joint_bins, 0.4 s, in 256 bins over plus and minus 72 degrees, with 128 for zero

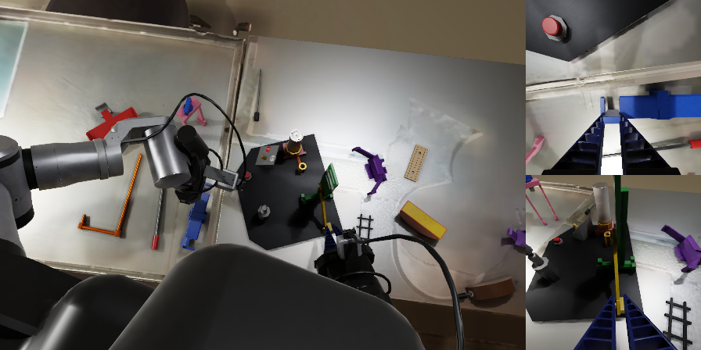R joints 18 -31 29 -110 -29 16 -108, 288 -110 80, 69 49 -53, 57 -82 -2, 13. L joints -33 53 -59 -96 52 61 122, 286 214 20, 2 -14 -99, -99 -12 0, 20. Camera 140 -1 973, 23 9 -97, 35 -94 0

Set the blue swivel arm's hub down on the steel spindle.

128 128 126 116 127 144 133 119 131 137 131 113 127 128 121 0
